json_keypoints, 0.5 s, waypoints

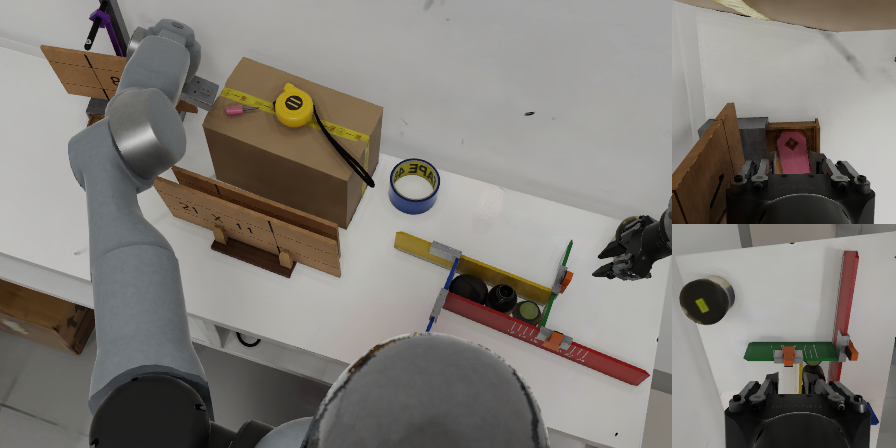R 522 -193 166, 3 33 -94, -100 7 0, 30. L 566 615 29, 2 30 -95, -99 -11 -5, 40. Camera -80 18 1300, 42 15 -90, 34 -94 0
{"right": {"points": [518.6, -232.2, 278.8, 546.5, -194.4, 165.6, 496.9, -191.0, 165.5]}, "left": {"points": [563.5, 578.8, 143.1, 535.9, 611.9, 27.2, 595.4, 618.3, 30.3]}}

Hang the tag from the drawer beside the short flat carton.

{"right": {"points": [518.7, -232.2, 279.1, 546.7, -194.5, 165.9, 496.8, -191.1, 165.7]}, "left": {"points": [563.3, 580.7, 133.1, 535.3, 613.4, 17.0, 595.6, 619.9, 20.2]}}
